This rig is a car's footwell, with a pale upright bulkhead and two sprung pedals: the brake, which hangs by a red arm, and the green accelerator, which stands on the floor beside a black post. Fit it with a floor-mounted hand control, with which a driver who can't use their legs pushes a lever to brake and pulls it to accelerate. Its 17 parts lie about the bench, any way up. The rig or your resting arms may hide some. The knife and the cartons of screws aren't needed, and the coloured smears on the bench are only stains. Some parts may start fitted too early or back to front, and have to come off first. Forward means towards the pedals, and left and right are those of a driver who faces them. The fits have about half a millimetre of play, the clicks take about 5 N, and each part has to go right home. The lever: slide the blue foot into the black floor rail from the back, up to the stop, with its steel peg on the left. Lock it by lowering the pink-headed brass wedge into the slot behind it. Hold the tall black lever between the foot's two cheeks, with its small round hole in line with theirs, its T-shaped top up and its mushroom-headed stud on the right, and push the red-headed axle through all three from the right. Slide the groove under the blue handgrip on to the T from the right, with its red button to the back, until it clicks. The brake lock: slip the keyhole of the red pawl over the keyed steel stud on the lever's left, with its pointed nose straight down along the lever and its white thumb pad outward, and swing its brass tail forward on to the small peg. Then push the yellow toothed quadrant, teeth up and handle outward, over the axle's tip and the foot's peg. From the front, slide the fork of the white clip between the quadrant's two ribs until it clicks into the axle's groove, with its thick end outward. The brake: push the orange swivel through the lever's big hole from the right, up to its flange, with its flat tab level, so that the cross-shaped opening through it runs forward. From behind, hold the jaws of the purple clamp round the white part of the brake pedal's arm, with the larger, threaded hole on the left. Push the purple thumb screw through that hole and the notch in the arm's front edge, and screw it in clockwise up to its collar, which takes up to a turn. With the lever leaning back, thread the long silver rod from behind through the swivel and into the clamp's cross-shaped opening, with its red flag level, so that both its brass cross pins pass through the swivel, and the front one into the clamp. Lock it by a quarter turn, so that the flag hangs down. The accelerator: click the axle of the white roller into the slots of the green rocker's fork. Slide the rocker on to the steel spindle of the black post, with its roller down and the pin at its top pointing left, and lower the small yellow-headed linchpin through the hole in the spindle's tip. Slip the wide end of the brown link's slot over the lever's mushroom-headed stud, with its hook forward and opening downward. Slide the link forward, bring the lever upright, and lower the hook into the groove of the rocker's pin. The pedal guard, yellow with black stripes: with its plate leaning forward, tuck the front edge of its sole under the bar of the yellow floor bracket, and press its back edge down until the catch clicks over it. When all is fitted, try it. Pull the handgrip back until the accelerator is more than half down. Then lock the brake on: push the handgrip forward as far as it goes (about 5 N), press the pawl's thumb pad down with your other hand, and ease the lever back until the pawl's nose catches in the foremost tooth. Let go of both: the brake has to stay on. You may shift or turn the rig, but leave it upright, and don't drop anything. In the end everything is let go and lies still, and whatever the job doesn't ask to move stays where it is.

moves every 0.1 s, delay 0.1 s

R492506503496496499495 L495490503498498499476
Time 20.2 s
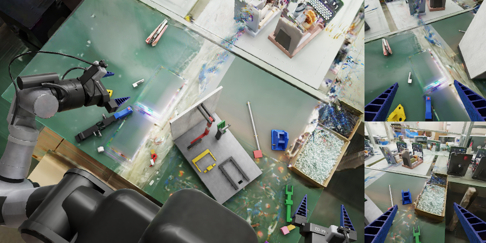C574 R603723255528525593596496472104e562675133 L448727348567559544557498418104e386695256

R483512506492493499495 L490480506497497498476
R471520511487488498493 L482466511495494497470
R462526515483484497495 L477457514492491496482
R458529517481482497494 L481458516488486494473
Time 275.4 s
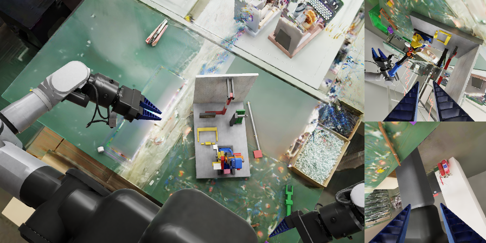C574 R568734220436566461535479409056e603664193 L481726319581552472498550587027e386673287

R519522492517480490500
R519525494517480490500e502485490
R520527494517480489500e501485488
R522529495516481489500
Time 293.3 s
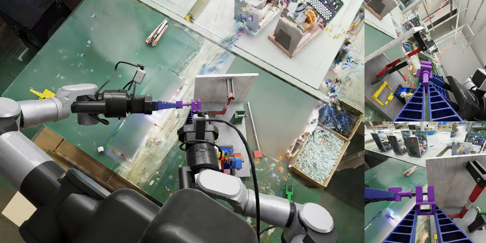C574 R509724326493535593600506506030e574689235 L497719328600508506509404472008e390667296

R499501500505500501490 L499500501455498496493
R499502500504500500490 L499500501455497496493
R499502500504500500490 L499500501455497497493
R499501500504500500490 L499500501455497497493
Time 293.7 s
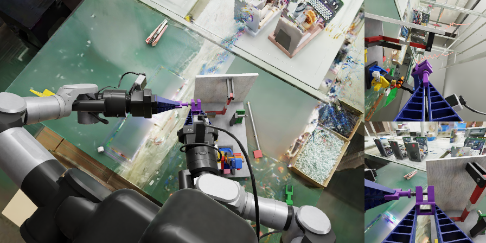C574 R509724326493529596600506506030e573692233 L497719328600507505504409542008e393667298

R499501500504501501490 L499500501455497496493
R499501501505501501490e496511492 L499500500455497496493
R499502500505500500490 L499501500455497497493
R499502500504500500490 L499501500455498497493
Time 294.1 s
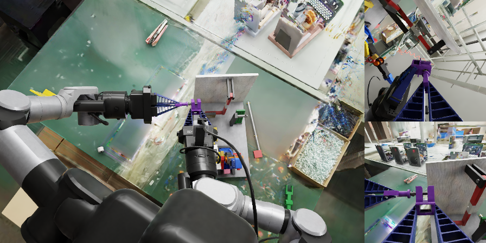C574 R509725327493522597600506505030e572695231 L497719328600507505498458591008e394666299

R499501500504500501490 L499500500455498496493
R499500500504500501490 L499500500464497497493
R499501500 L499500500473498498493
L499500500486499499493
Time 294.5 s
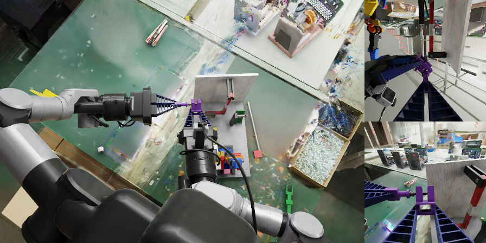C574 R509725327494518598600506505030e572697230 L496719328600506505494513599008e395666300

hold
hold
hold
L495499500
L491499500
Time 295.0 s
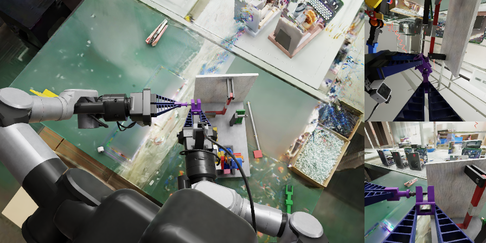C574 R509725327493517598600507506030e571697230 L496719328600506505494515599008e394665300

L490500499
L491500499
L493500500
L496500500
